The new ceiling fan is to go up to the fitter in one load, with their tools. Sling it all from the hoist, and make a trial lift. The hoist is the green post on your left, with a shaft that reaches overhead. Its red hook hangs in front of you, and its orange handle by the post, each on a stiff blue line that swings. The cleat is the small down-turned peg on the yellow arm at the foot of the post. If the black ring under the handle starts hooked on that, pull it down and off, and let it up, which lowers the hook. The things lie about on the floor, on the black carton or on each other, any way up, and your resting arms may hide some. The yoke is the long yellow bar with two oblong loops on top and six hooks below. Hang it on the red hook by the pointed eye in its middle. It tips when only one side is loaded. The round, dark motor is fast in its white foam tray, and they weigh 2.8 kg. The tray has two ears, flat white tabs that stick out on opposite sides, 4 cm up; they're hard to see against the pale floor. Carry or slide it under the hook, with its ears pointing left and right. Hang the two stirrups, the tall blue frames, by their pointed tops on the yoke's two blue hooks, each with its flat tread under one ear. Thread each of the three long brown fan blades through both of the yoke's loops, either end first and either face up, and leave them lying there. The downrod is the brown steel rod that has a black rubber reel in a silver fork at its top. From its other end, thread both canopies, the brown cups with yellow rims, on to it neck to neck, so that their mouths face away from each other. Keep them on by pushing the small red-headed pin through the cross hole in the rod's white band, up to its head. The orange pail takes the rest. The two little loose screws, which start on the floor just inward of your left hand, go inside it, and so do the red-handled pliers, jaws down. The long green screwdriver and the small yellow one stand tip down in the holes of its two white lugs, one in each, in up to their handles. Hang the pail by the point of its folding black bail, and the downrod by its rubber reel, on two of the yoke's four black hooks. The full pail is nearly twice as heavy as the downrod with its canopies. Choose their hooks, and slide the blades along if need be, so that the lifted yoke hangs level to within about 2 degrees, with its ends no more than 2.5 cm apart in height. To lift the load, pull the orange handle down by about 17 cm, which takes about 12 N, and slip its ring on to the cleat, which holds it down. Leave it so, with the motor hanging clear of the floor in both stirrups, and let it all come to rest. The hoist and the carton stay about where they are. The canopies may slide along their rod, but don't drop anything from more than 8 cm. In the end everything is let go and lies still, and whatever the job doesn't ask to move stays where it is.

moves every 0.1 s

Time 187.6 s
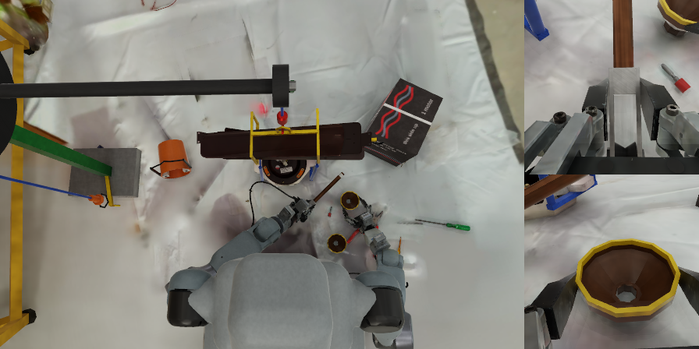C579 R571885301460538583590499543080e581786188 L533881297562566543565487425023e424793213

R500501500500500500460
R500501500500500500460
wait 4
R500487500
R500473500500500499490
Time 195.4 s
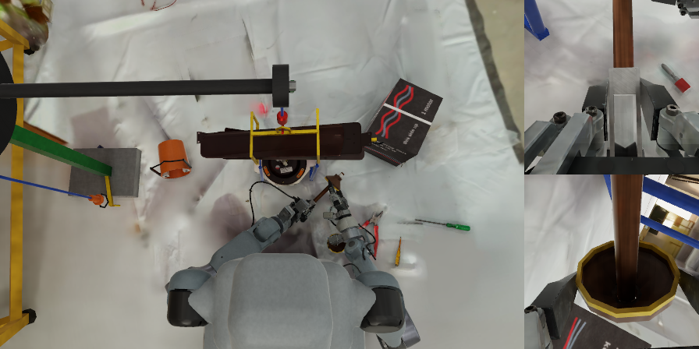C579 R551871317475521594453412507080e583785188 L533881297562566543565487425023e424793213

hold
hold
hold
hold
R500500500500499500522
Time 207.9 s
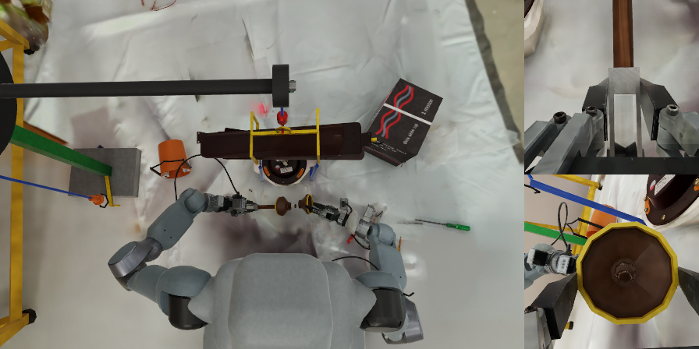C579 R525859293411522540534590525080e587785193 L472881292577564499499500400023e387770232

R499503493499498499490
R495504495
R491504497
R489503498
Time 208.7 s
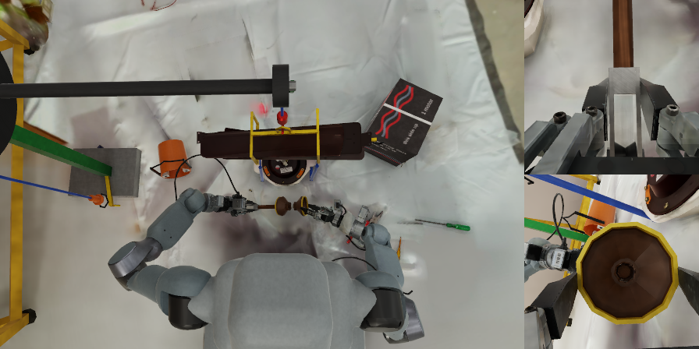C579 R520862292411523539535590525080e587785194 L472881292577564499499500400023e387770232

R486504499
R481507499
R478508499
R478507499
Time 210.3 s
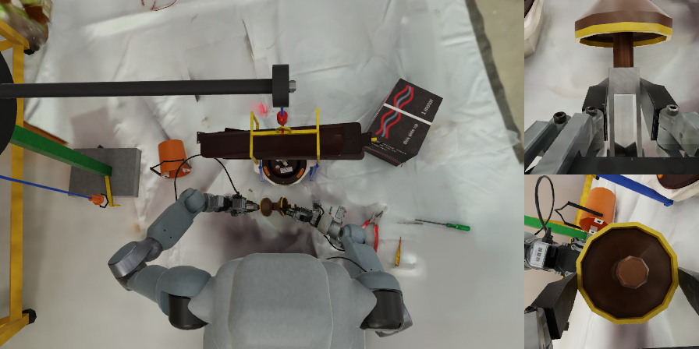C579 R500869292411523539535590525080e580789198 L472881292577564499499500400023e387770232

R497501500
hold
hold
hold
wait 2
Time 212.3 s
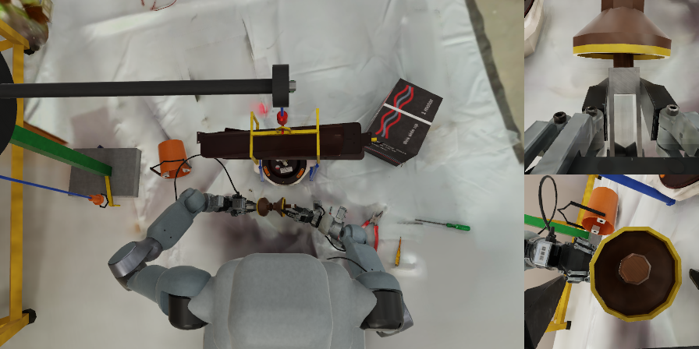C579 R502868291411523539534591525101e581789198 L472881292577564499499500400023e387770232

R524495496
R522494497
R527491494501499500500
R529495495504495497500
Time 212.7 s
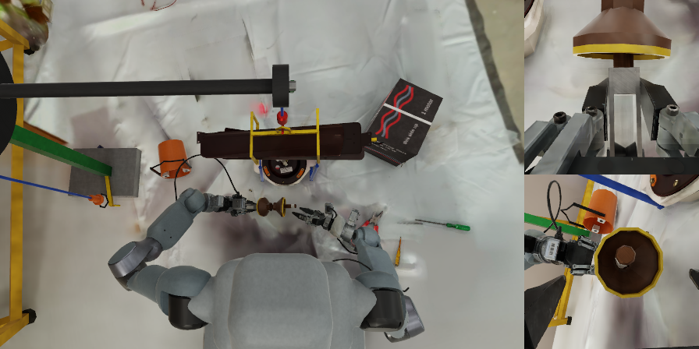C579 R512865288410523538534590526101e587786195 L472881292577564499499500400023e387770232

R520497497506491496500
R513498500508489496495
R512501500509488495495
R511503500510487494494
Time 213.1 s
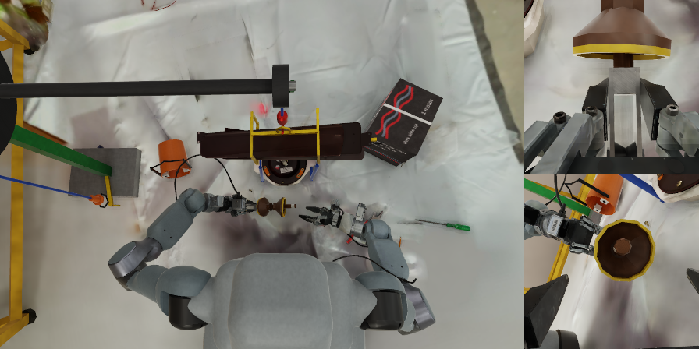C579 R519865287407526525535584542097e595784202 L472881292577564499499500400023e387770232

R510503500510487494500
R509503500510486494495
R509503500510486494500
R509503502511486494494
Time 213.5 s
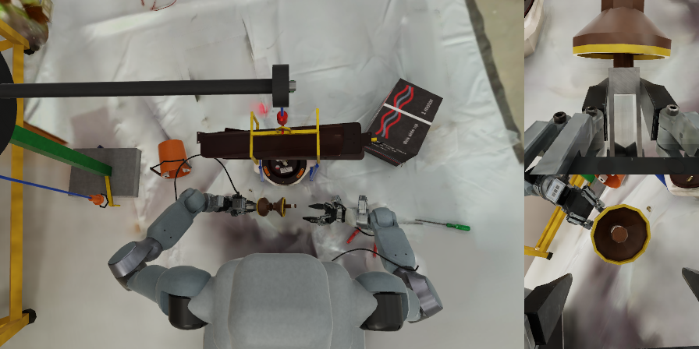C579 R522866286406531512532575558092e600783210 L472881292577564499499500400023e387770232

R508503501511485494500
R507503500511485494494
R507503501511486494500
R507503500511485494494e512492525
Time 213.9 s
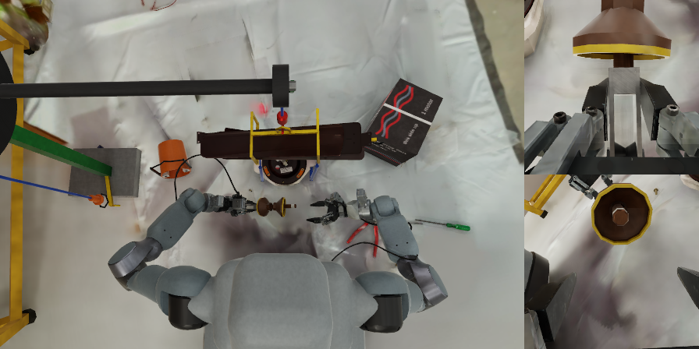C579 R525867285409541496523560577085e604781219 L472881292577564499499500400023e387770232

R507502501511485495500e513490526
R507503501511485494495
R507503500510485494500
R506501501511485495495
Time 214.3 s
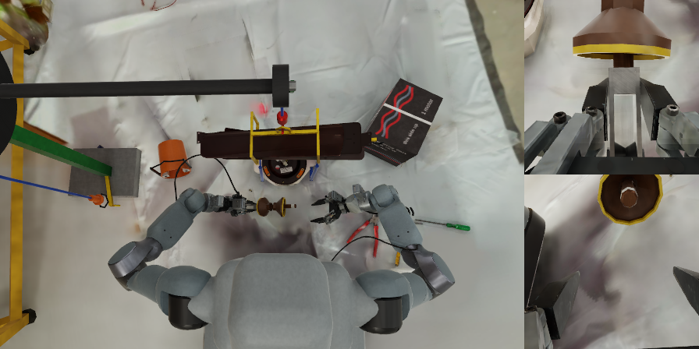C579 R528869284415550483510546588079e608778227 L472881292577564499499500400023e387770232

R507501502511485494500
R507502500511485494494e509489519
R506501501511485495500e510488519
R507502500511484494494
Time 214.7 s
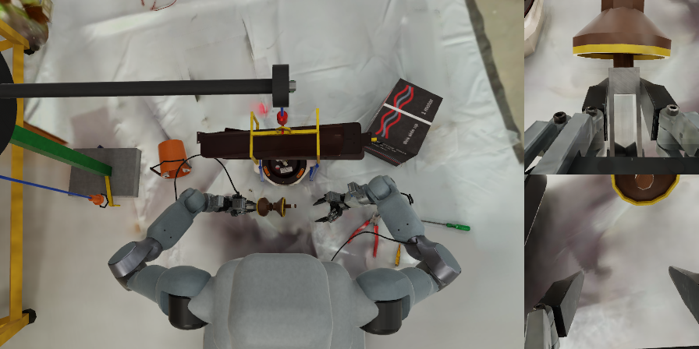C579 R532870284425561474494532595073e612774233 L472881292577564499499500400023e387770232

R506502501511484494500
R505501502511485495494
R506501501511485495500
R506502501511485494494
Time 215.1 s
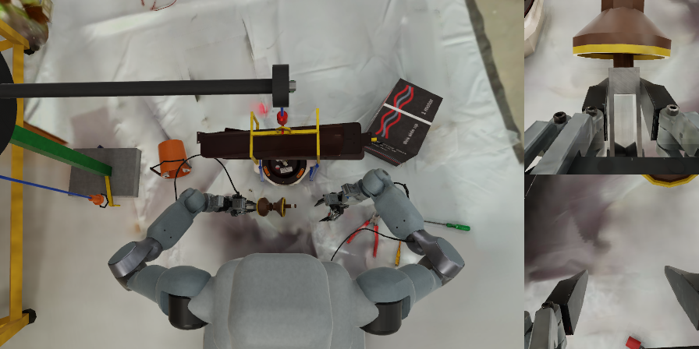C579 R535872283438572469475519595066e614772237 L472881292577564499499500400023e387770232

R505501501511485494500e508489512
R504500501511485495495e508489512
R507501500511484495500
R505502500511484495494
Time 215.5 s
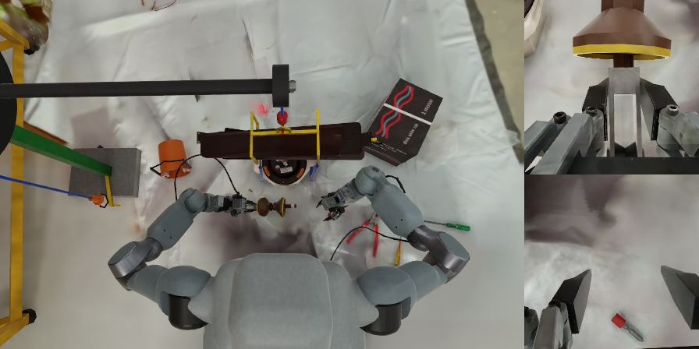C579 R538873283452582469456508589061e616768241 L472881292577564499499500400023e387770232

R505501501511485495500
R505501501511485495494
R506501500511485494500
R504501500511485495495
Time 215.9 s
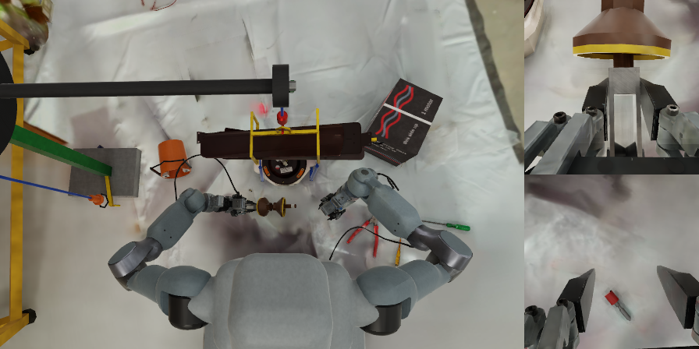C579 R541875283465590473440501580055e617766242 L472881292577564499499500400023e387770232

R504501500510485495500
R505501500510485494494
R505501500511485495500
R505501500511485495494
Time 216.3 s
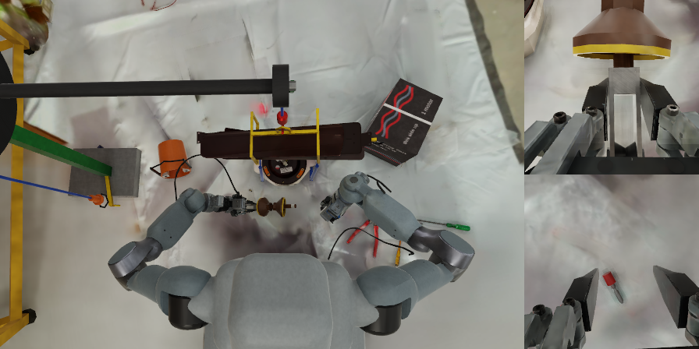C579 R544876283478596481424495565048e619765242 L472881292577564499499500400023e387770232

R505501499510484494500
R503501499510484495495
R504501499510485495500
R506502498510486495494
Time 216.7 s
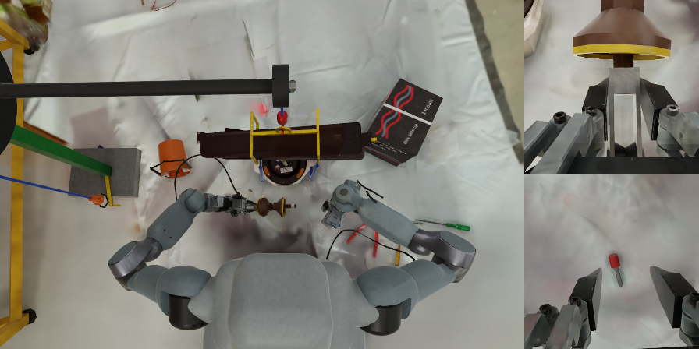C579 R548877283492600494410495544042e620763242 L472881292577564499499500400023e387770232

R504502498509486495500
R503501497505491497500
R502501498506491497500
R506502500509488495500
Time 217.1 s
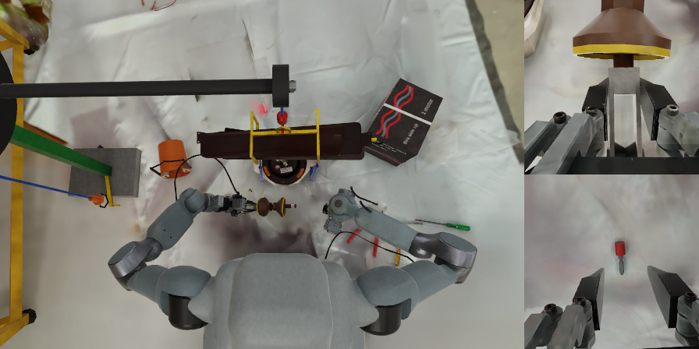C579 R550878284499600505404497528039e621763241 L472881292577564499499500400023e387770232

R502502495505491497500
R500501496501497499500
hold
hold
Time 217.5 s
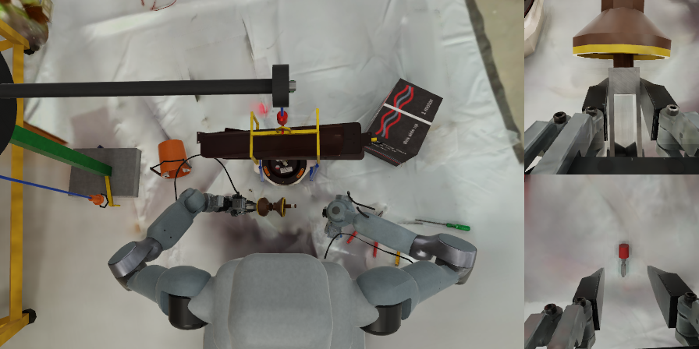C579 R551879282500600508403498523039e621763241 L472881292577564499499500400023e387770232

hold
R500512501
R499521501500502500500
R501524499500503500500
R502515499
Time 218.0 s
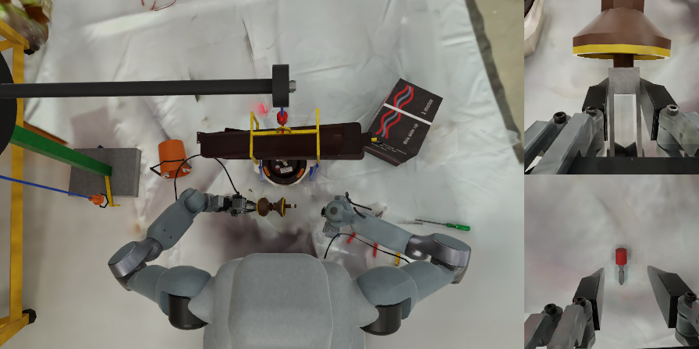C579 R550885283500600509403498525039e619765241 L472881292577564499499500400023e387770232

R502512499
R501512500
R501512500499501499500
R502511499
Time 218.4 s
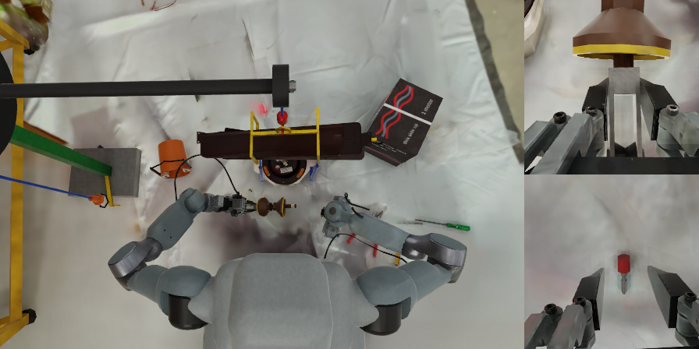C579 R550889283500600508403498526039e617767241 L472881292577564499499500400023e387770232

R501507500
R502506500
R500507500
R500509499
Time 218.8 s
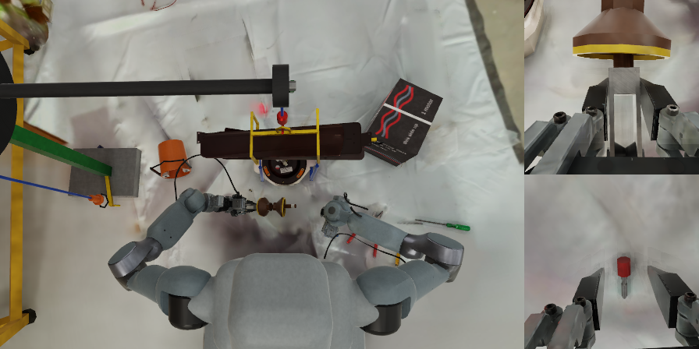C579 R550892283501600508404499527039e616768241 L472881292577564499499500400023e387770232

R501508499
R501505499500500500462
R501502499500500500462
R501501499500500500474
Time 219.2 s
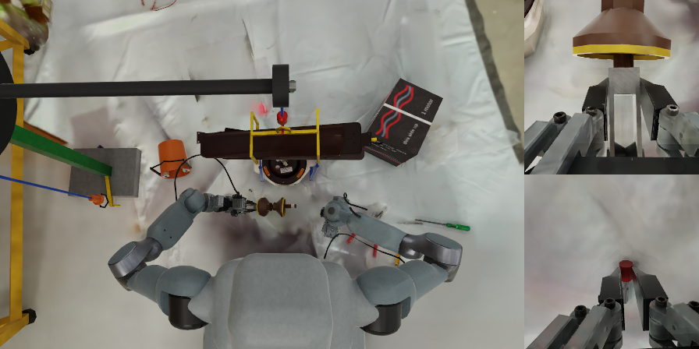C579 R550893283501600508404498526011e615769241 L472881292577564499499500400023e387770232

R501501500500500500490
R501501500500500500490
R501501499500500500490
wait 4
R501487499
R500474499
R489471497501499505490
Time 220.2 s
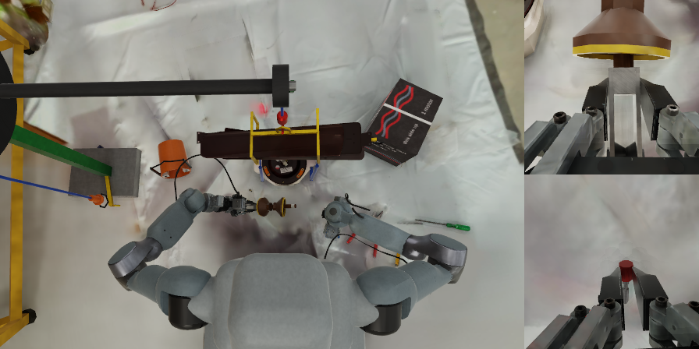C579 R550888282500600508404498526011e618766240 L472881292577564499499500400023e387770232

R479474495503498510490
R474481487504497513490
R469485483504495515490
R480491487502497509490
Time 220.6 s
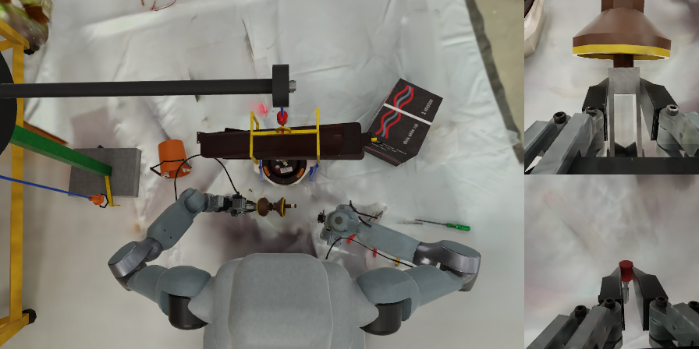C579 R541881278483598513404480521011e623761236 L472881292577564499499500400023e387770232

R480492488503497509490
R471490487504496514490
R482494487501497510490
R484493491502498510490
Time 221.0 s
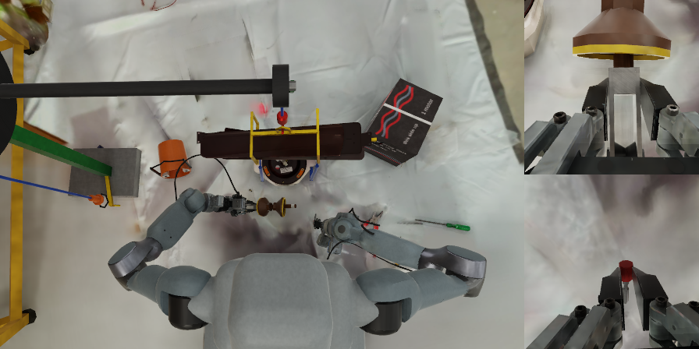C579 R533878274469594516407467517011e625759233 L472881292577564499499500400023e387770232

R477489493504497514490
R476488491503496516490
R477488494503496517490
R481490499502497516490e503497491
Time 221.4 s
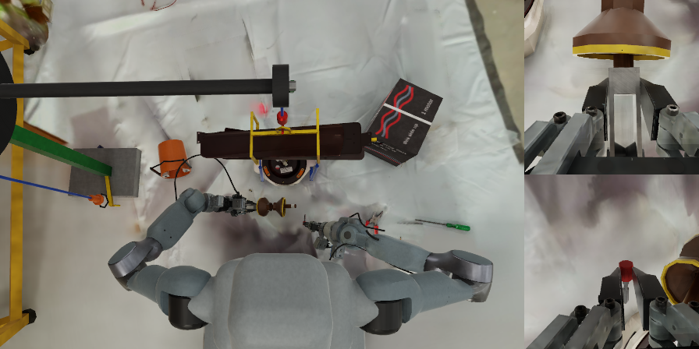C579 R522872272447583520417445509011e628756230 L472881292577564499499500400023e387770232

R483491500502497516490e501500492
R484489506502497516490
R486490506502497516490
R486490508503497516490
